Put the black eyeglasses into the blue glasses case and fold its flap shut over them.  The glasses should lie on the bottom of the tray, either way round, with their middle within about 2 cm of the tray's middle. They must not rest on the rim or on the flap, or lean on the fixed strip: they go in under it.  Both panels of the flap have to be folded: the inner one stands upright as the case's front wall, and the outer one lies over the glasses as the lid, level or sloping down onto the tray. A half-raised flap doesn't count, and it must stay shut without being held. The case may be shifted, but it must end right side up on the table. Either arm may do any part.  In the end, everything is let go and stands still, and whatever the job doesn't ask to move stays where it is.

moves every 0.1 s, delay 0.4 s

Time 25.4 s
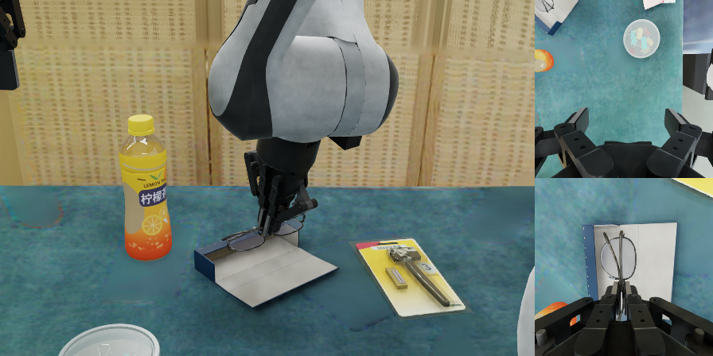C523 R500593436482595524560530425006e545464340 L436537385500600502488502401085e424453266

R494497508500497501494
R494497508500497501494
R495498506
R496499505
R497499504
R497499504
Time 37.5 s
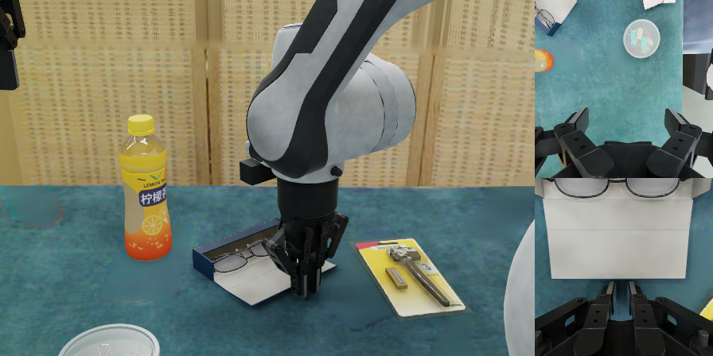C523 R513610424501600500576499564014e554470347 L436537385500600502488502401085e424453266

R495481496
R499483493
R503485490
R505492488
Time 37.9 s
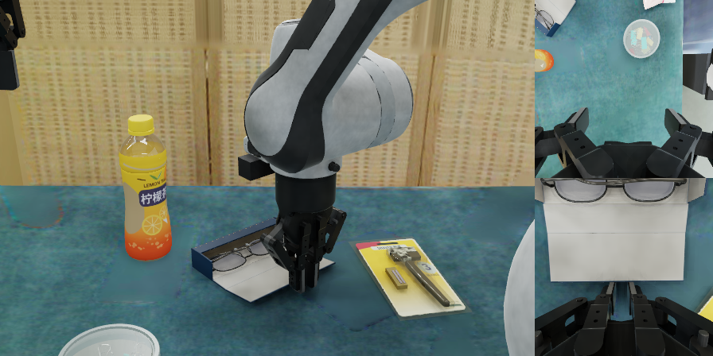C523 R513608426501600500576499564014e554470347 L436537385500600502488502401085e424453266

R506497486
R505500484
R504499485
R501500489
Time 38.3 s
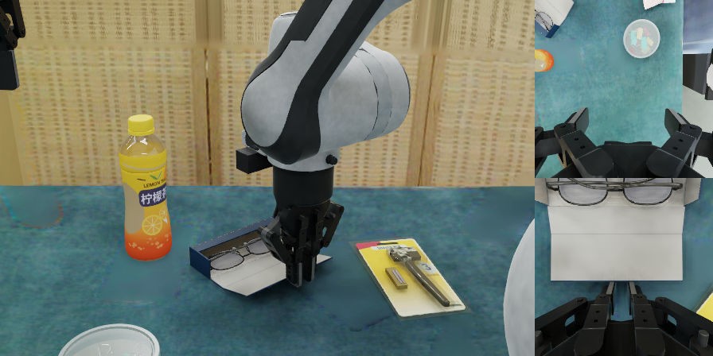C523 R512607426500600500577500564014e555470347 L436537385500600502488502401085e424453266

R499500493
R499501496
R498502497
R497503498
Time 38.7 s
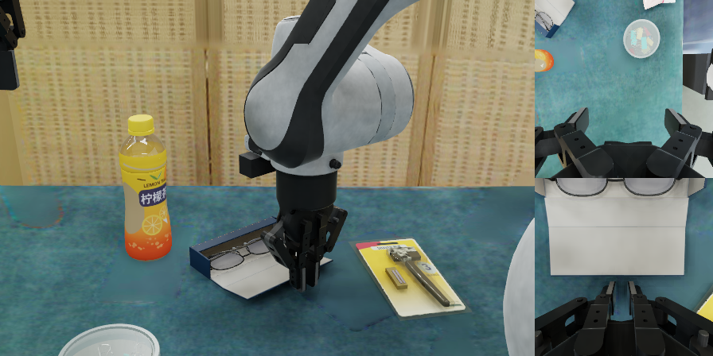C523 R513608425501600499577500564014e555470347 L436537385500600502488502401085e424453266

R497502498
R497501499
R497499500
R497498501
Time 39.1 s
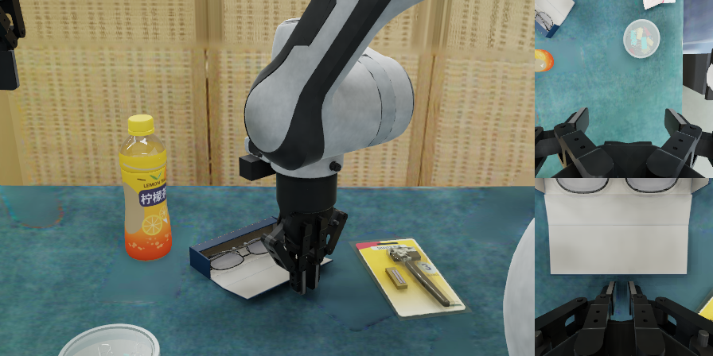C523 R513609424501600498577501564014e555470347 L436537385500600502488502401085e424453266

R497498501
R497498501
R497498500
R497499500
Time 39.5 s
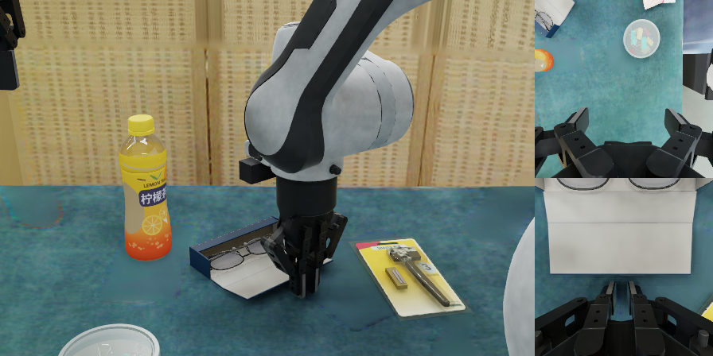C523 R513609424500600498577501564014e555471348 L436537385500600502488502401085e424453266

R497499500
R498499500
R498499500
R498499500
R498499500
R497499500
R498498500
R498498499
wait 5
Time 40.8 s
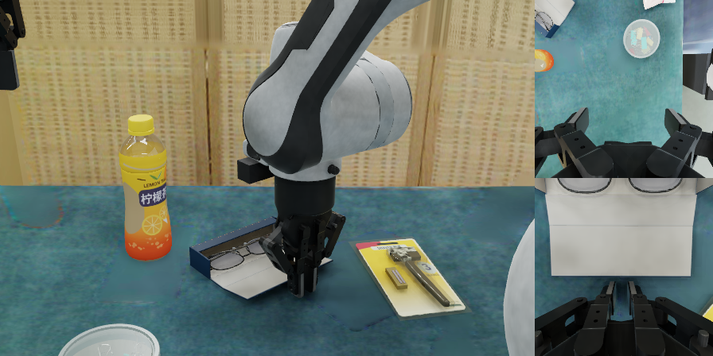C523 R512609424500600498576501564014e555471348 L436537385500600502488502401085e424453266

hold
R501498499
R501498499
R501498499
R499498500
R497498501501501500500
R495497504502501501500
R494496506504502503500
R495492506505501504500
R497490504506501505500
R498487502507501507500
R500484500509501508500
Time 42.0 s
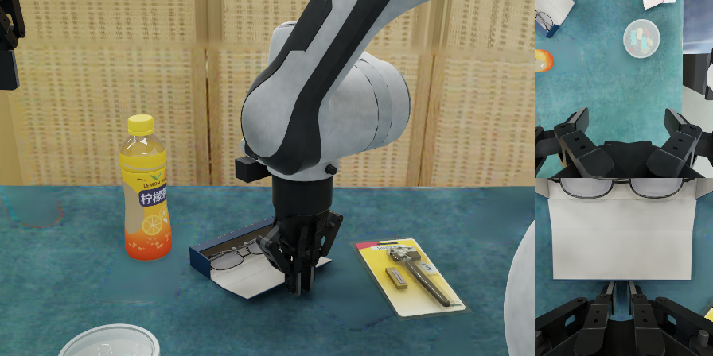C523 R511609425499600500576501564014e554471348 L436537385500600502488502401085e424453266

R500482499508501508500
R500480497508501508500
R497479498505500505500
R495480500502500503500
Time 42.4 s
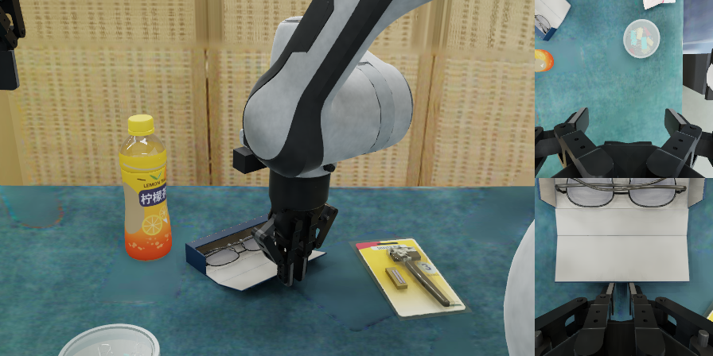C523 R509607428494600507577500564014e554470347 L436537385500600502488502401085e424453266

R490483505499499500500
R487486509496499499500
R482491516494500497500
R477495523493500496500
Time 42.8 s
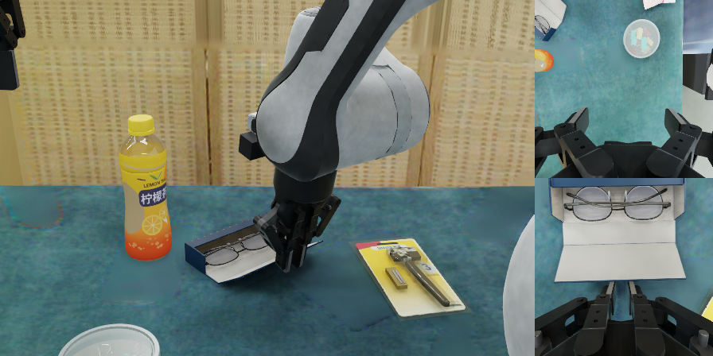C523 R508603430488598516577499563014e556468345 L436537385500600502488502401085e424453266

R472500528494500497500
R469506530494500499500
R478510523495501500500
R482513522496501500500
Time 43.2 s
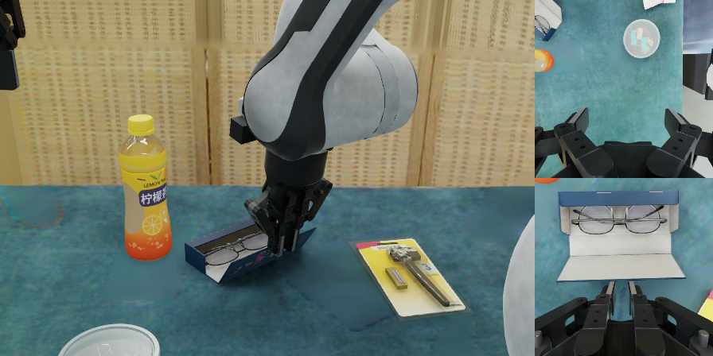C523 R505598433490598515577498564014e555467344 L436537385500600502488502401085e424453266

R485512520496502500500
R486510520496502499500
R488508516497502499500
R489508514497501499500
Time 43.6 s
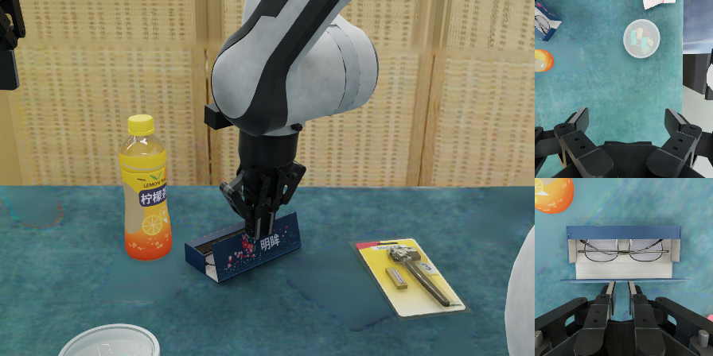C523 R497597441491599513576498565014e551472349 L436537385500600502488502401085e424453266

R491508512497501499500
R493508511497501499500
R494507511497501499500
R494507510497501499500
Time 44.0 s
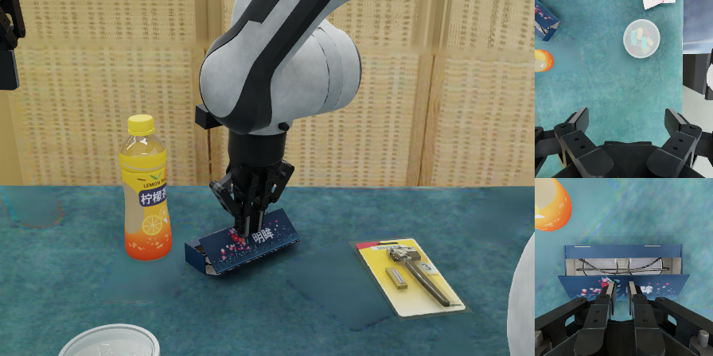C523 R494599446491599513577499564014e550476352 L436537385500600502488502401085e424453266

R494507510497501499500
R495506508497501499500
R497506506497501499500
R499505504497501499500
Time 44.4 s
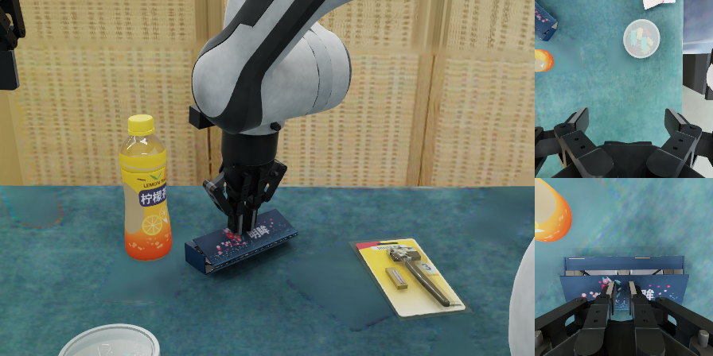C523 R491600448490599513576499564014e548478354 L436537385500600502488502401085e424453266

R501504503497501499500
R502504502497501499500
R502504502497501499500
R502504501497501499500
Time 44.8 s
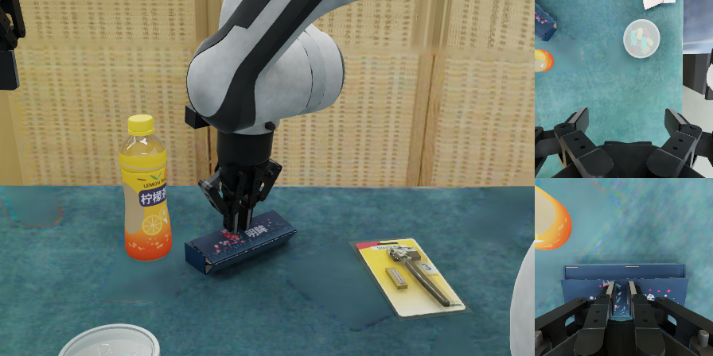C523 R490600450490599512577500564014e548480355 L436537385500600502488502401085e424453266

R501504501497501499500
R501504501497501498500
R501504501497501498500
R501504501497501499500
R502504501
R502504501
R502504501
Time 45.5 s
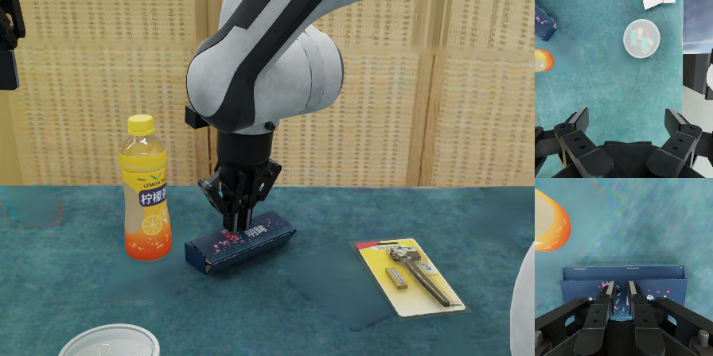C523 R489600451490599512577500564014e548481356 L436537385500600502488502401085e424453266

R502504501
R502504501
R501503501
R500502500
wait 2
